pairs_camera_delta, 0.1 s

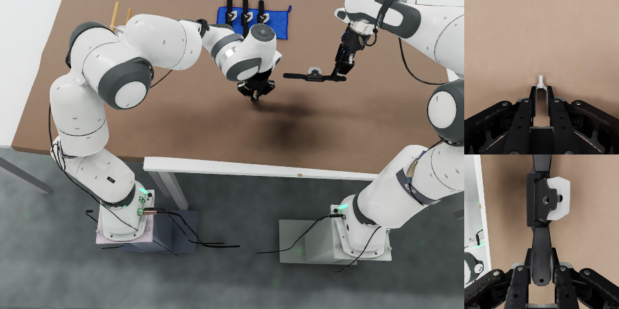R 347 -263 1142, -23 69 68, 10 -68 73, 24. L 84 -212 1267, -1 37 93, 100 -7 3, 16. Camera 1114, 1 -37 -93

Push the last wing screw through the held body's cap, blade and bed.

R: position x=+0 y=+2 z=+0 rotation rx=+0.0 ry=-0.1 rz=+0.2 grip=-24 | L: position x=-3 y=+1 z=+0 rotation rx=-0.1 ry=-0.2 rz=+0.0
